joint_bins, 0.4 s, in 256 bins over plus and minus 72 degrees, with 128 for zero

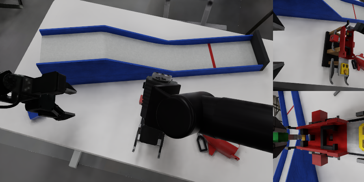R joints 90 -170 -62 -89 44 8 58, 525 58 158, 64 5 -77, -8 100 0, 17. L joints 17 73 -1 -125 21 31 -40, 380 283 157, 32 -48 -81, -93 -33 -17, 59. Camera 151 7 853, 42 15 -90, 33 -94 0

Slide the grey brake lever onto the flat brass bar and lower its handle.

129 128 127 128 129 128 129 0 128 128 128 128 128 128 128 143
